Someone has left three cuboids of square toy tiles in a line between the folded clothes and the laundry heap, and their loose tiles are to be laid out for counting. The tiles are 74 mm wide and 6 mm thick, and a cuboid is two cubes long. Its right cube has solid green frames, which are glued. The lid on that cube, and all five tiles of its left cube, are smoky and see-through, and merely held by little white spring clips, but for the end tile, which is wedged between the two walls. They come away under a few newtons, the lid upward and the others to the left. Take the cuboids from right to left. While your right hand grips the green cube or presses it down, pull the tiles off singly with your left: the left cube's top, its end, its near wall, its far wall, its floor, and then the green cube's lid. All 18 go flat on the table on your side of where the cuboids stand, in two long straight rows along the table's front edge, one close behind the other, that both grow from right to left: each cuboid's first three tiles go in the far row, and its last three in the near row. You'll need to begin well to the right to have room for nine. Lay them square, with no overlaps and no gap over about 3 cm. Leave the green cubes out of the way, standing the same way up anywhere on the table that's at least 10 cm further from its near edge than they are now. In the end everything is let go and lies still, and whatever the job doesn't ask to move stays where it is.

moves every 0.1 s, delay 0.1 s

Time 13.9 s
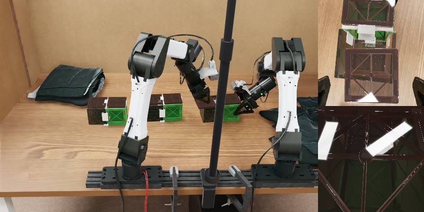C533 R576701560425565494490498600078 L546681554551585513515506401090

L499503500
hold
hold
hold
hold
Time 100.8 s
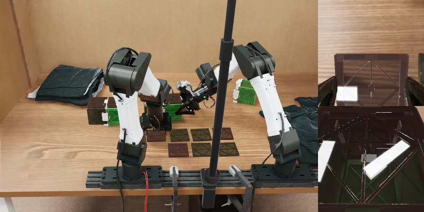C533 R516701561416553494492499600078 L496709528503595532600497500074

L497499502502498503500
L497499502502498503500
L497499501502499503500
L497499501502499503500
L498498502
L498498502
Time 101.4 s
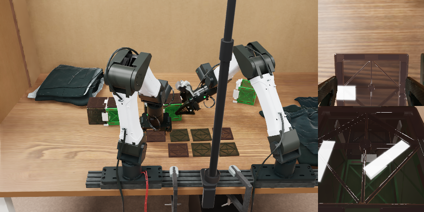C533 R516701561416553494492499600078 L496709527501594533600498501074

L500498502
L501498502
L501498501
L501498501
L501498501
L501498501500500499514
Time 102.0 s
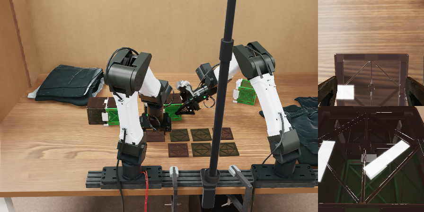C533 R516701561416553494492499600078 L495709528499594534600500502074

L501498501500500499513
L501498502501500499507
L501498502
L501498501
L501499501
L501491506504500499500
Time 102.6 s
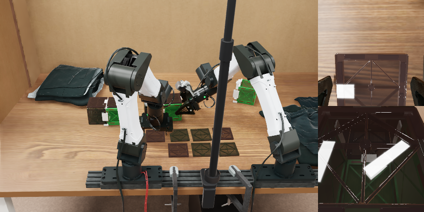C533 R516701561416553494492499600078 L495709528499594534600500502086

L501483510508500499500
L503463523513499497500
L503448533516498496500
L493442542512495499500
L481442546507492501500
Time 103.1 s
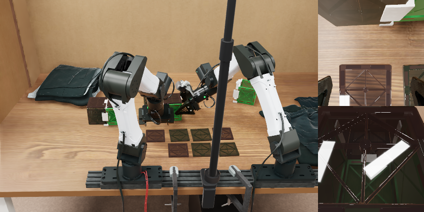C533 R516701561416553494492499600078 L497698534503589545600495503086

L474456544503495504500
L476470543501499505500
L480484534498503505500
L483492535499503504460
L485497538501503503460
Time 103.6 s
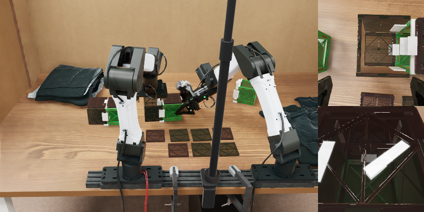C533 R516701561416553494492499600078 L489682550497587549599498510075

L486501538501503502470
L490510526501503501488
L495515516501503501494
L498519507
L497523500497502500500
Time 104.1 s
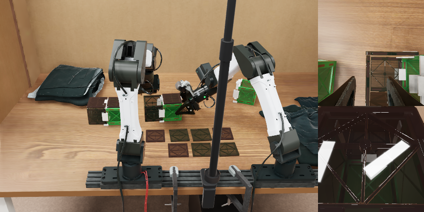C533 R516701561416553494492499600078 L486683561496585553600499508036

L497525496495502500500
L497523497496501500500
L497521498496501501500
L496521497496501501500
L496521497496501501500
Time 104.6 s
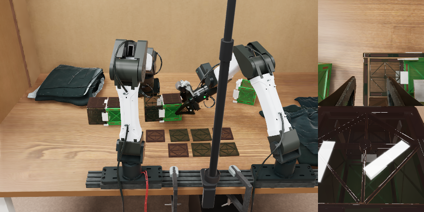C533 R516701561416553494492499600078 L486687562497585553600499507036

L496520496496501501500
L496517496496501501500
L496515497496501501500
L496512498497500500500
L496512497497500500500
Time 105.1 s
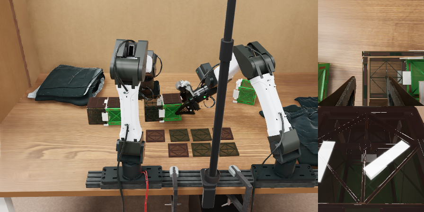C533 R516701561416553494492499600078 L486690562497585552600499507036

L496511497
L496511497497500500500
L497509498
L499506499
L500503499
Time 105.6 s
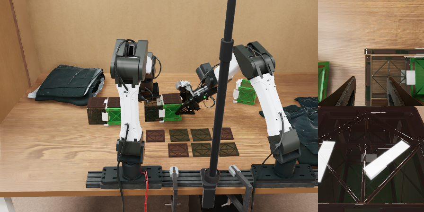C533 R516701561416553494492499600078 L485692561497586550600500507036

hold
hold
hold
hold
L499500500500500501464
L498500500500500500464
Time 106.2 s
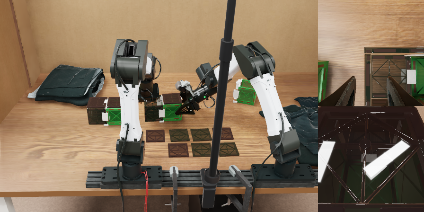C533 R516701561416553494492499600078 L485693561497587550600500507023

L498500500500500500489
L499500500500500500495
L499500500500500501495
L499500500500500501495
L495500500
L491500499
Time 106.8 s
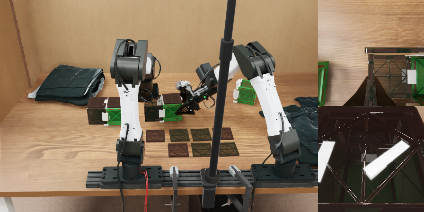C533 R516701561416553494492499600078 L485693561497587550600499507006

L488500499
L486499498
L487483501502499501495
L487467504503499502494
L483459501504498500494
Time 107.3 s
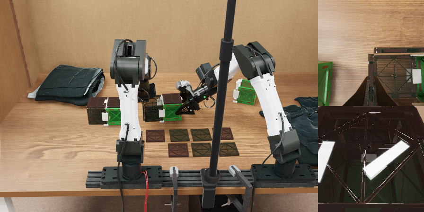C533 R516701561416553494493499600078 L482693560499588548600498506006

L482450504507498496494
L479448495508499490494
L480450486508500484494
L487456479509502480494
L495460474509504477494
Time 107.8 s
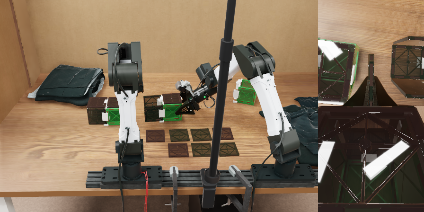C533 R516701561416553494493499600078 L470682553503588547599489513006

L504472481507506482494
L507484475505507482494
L507490469504507480494
L506490473504505483494
L509494477506507482494
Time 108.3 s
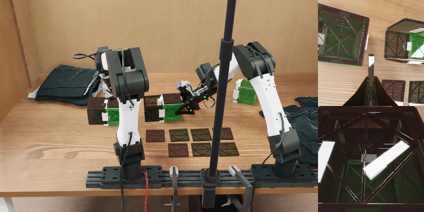C533 R516701561416553494492499600078 L466677543522585548594468514006

L512502474506508479494
L511504476505507482494
L513509483507507482494
L513516487508507480494
L511519488506506481494
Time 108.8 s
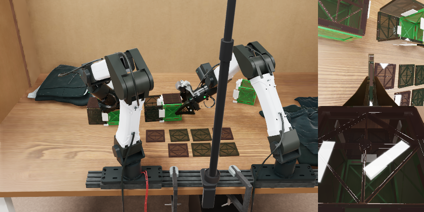C533 R516701561416553494492499600078 L466682531544576549583445512006

L510519494508506482494
L508516500510506484494
L508516501509505484494
L507510502508504488494
L506505504508503492494
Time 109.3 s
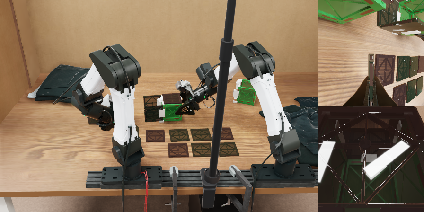C533 R516701561416553494492499600078 L468694527561563548569428508006

L504503504507502494494
L504504503505501494494
L503503503504500495494
L503502503504500495494
L503502503504500495494
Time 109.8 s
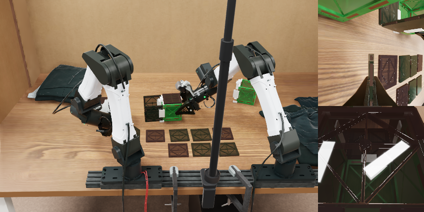C533 R516701561416553494492499600078 L469698527565559549565424504006

L503503503503500496494
L503504501502501497494
L502503500
L502502499
hold
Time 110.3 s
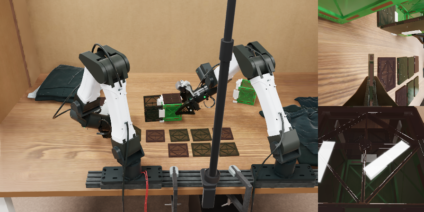C533 R516701561416553494492499600078 L469700528567554551561421502006

hold
hold
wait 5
L500501500500500500529
L500501500500500500529
L496509500499500499519
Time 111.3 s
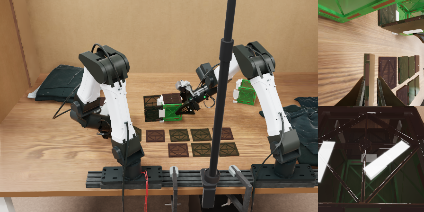C533 R516701561416553494492499600078 L469701528567554550562422502024

L492515501500499497500
L480512504502498499500
L468503509505498502500
L468487513508500508500
L475476512510501511500
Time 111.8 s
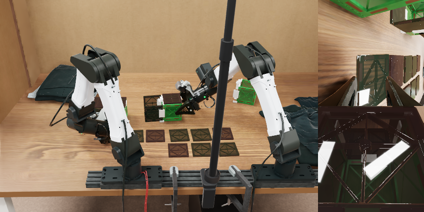C533 R516701561416553494492499600078 L467705527569553549558419505033

L498467506506501508500
L513460503503500506500
L515467506495493502500
L515479508487486498500
L512485512481479496500
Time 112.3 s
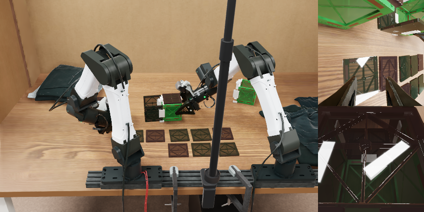C533 R516701561416553494492499600078 L466696528563559550568426501033

L512485513479476495500
L515484514477474494500
L515484514477472495500
L515484515477471496500
L514484516478471497500
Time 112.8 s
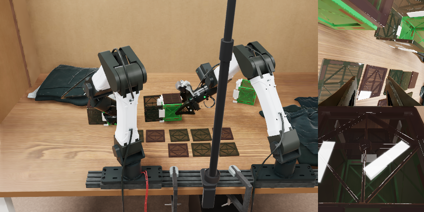C533 R516701561416553494492499600078 L473692533552571547565431533033

L511483519479470498500
L509478522481470500500
L509477522482470501500
L510477522483470501500
L511480523484470501500
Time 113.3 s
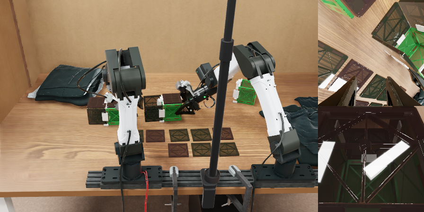C533 R516701561416553494492499600078 L481688537539585536552447567033

L511483522483471501500
L512484521483471502500
L513484522484471502500
L513484522485471502500
L513486520485471502500
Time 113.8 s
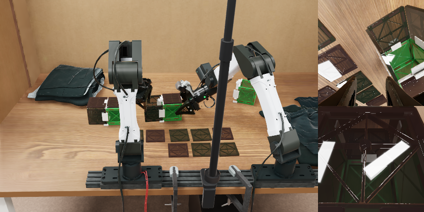C533 R516701561416553494492499600078 L488684543527594521531471590033

L513489519485472503500
L514491517485473503500
L512502515488475502500
L509509512491478502500
L507512508493482501500
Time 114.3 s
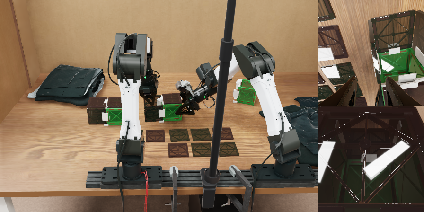C533 R516701561416553494492499600078 L493685547519598505506494600033

L506506508496487501500
L504502508499491500500
L503501509502494500500
L503502508502495500500
L503504506501496500500
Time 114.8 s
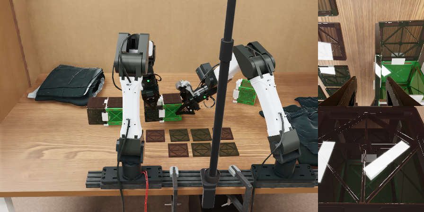C533 R516701561416553494492499600078 L494690548518598500495500600033

L503507502500497500500
L502508501500497500500
L502509499499497500500
L502506499499497500500
L502503499499497500500
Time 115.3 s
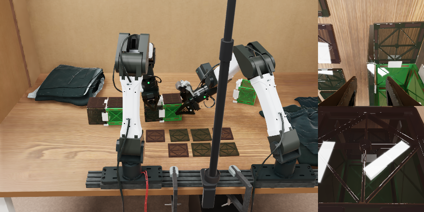C533 R516701561416553494492499600078 L495693549518598502495499600033

L502501500500497500500
L502500500
L502500500500497500500
L502499500500497500500
L502499500
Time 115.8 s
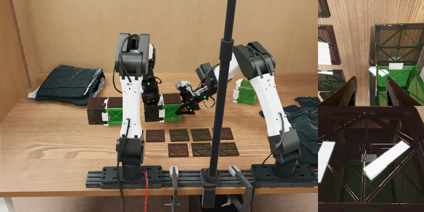C533 R516701561416553494492499600078 L495693549518598501494500600033

hold
hold
hold
hold
L500499501500499500466
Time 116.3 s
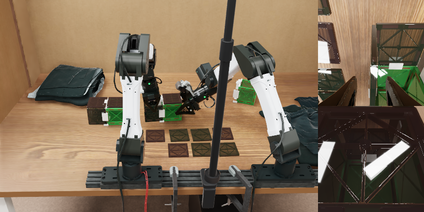C533 R516701561416553494492499600078 L495694549518598501492500600033

L500499502500499500466
L500499502500499500489
L500499501500498500494
L500499501500498500494
L500499501500498500494
L495497500
L490494500
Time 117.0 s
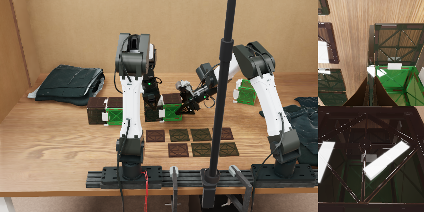C533 R516701561416553494492499600078 L495694549518598502491500600006

L485492499
L481489498
L477487497
L475486498
R502501503 L476486500502500502494
R503502505 L473481501503500504494
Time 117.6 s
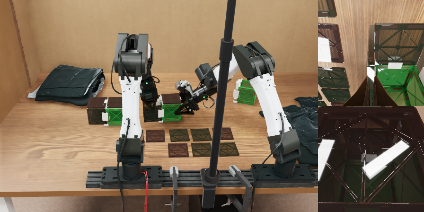C533 R515700560415552492491501600078 L494693548521598500491502600006

R504503505502501498490 L470476501503499505494
R505503507503502498490 L472477503504500505494
R506504508504502497490 L473480505505500506494
R506506508504502497490 L474482506505500507494
R507507508504502496490 L475483505505500507494
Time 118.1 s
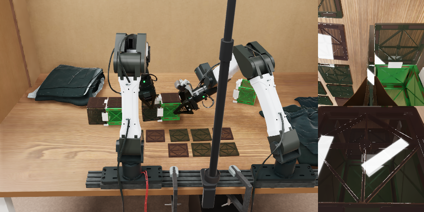C533 R514699559414549490490503599078 L492691547524597498491504599006

R507508508504502496490 L475484505505500507494
R507508508504502496490 L475484505505500507494
R507509507504502496490 L476486505505499507494
R507511506503502496490 L477488504504499507494
R507512506503502496490 L477488504504499507495
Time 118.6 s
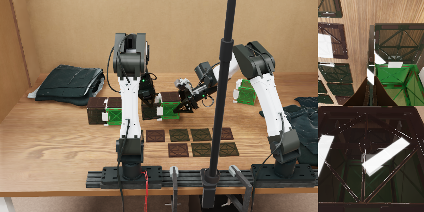C533 R513698559413549490490502599078 L492689547524597499491503600006

R507512506503502496490 L477488504504499508494
R507512506503502496490 L477489504504499508494
R508512506503502496490 L477489504504499508494
R508512506503502496490 L477489504504499508494
R508512506503502496490 L477489504504499508495
R508512506503502496490 L477489504504499508495
R508512506503502496490 L477489504504499508494
R508512506503502496490 L477489504504499508495
R508512506503502496490 L477489504504499508494
R508512506503502495490 L500500500500500500495
R508512506503502496490
R508512506503502496490
R507512505503502495490
R507512504502502495490 L498500499
R506512504502502496490 L498500499
R506512504502502496490 L489497496499500503495
R506512504502502495490 L482494493499500505494
R507512504502502495490 L477492491499500506494
R507512505502502496490 L477492492499500506495
